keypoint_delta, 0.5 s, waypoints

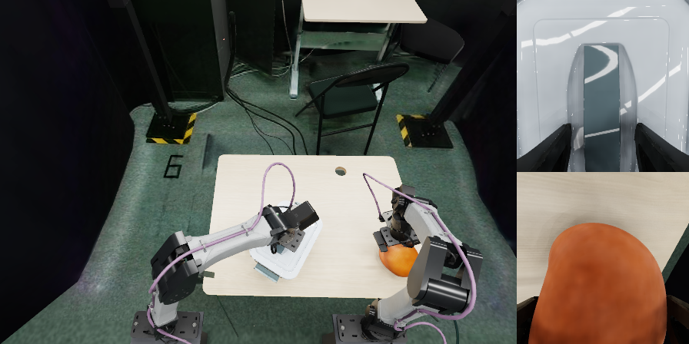R 468 881 312, 28 95 -13, 95 -26 15, 90. L 93 821 325, 18 94 30, 84 1 -54, 45. Camera 969, 0 82 57, 100 0 0

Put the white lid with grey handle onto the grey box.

R503509498496499499497502498 L499500499496501504504501498
